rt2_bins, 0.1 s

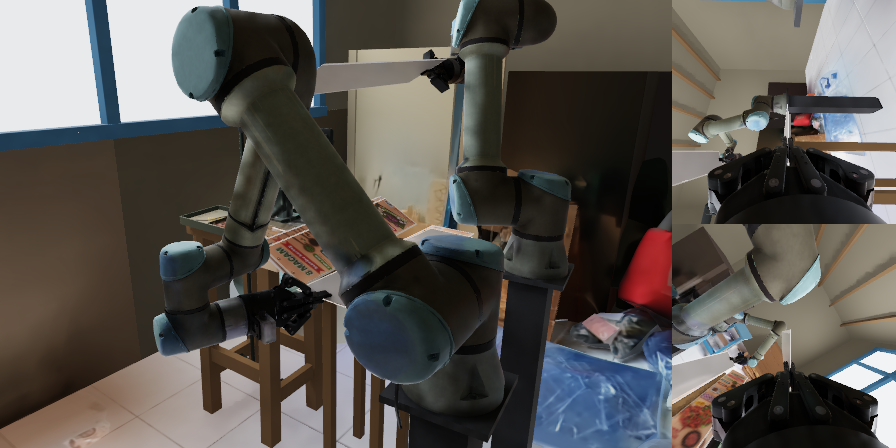R 366 -429 422, 3 100 0, 50 -1 87, 3. L 320 151 -17, -48 -88 0, 0 0 -100, 3. Camera -206 924 421, 52 -81 -29, -84 -54 0

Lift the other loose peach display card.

0 128 128 128 128 128 128 255 128 130 128 128 128 128 169
